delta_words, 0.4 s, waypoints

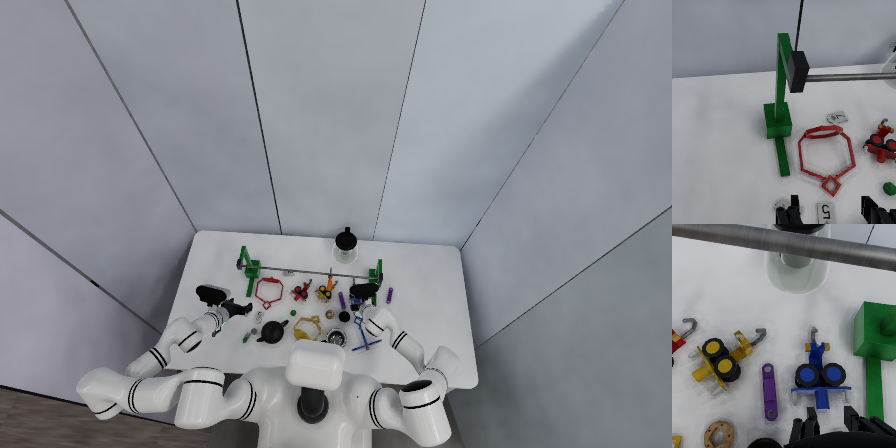R 130 1353 505, -7 86 50, 99 0 14, 29. L -305 1243 459, 21 79 57, 97 -7 -25, 58. Camera 1409, 2 84 54, 100 -3 0

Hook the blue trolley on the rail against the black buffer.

R left 3 down 35 away 20 tipaway 0 close 1 L right 0
